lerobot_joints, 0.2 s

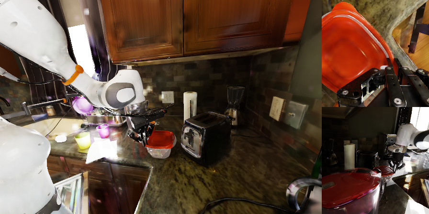R joints 38 -26 -35 -159 -24 143 -71, 387 40 101, 9 0 -100, -99 -6 -9, 10. Camera 222 -421 426, 48 83 -29, 85 -52 -7
{"j1.pos": 37.9, "j2.pos": -25.5, "j3.pos": -35.0, "j4.pos": -159.4, "j5.pos": -24.3, "j6.pos": 142.6, "j7.pos": -70.5, "grip.pos": 11}

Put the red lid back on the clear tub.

{"j1.pos": 38.0, "j2.pos": -25.2, "j3.pos": -34.8, "j4.pos": -159.0, "j5.pos": -23.9, "j6.pos": 143.3, "j7.pos": -69.5, "grip.pos": 0}
